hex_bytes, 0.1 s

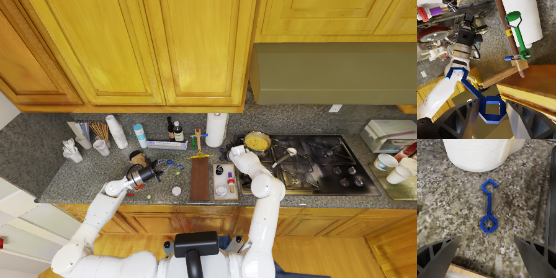R 118 1057 794, -17 81 56, 96 1 28, 60. L -231 824 578, 85 -7 53, -51 -39 77, 28. Camera 1111, -1 74 68, 100 1 0

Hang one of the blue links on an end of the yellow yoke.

8008008008008008003C37F27EF8688A58E98E8FFF
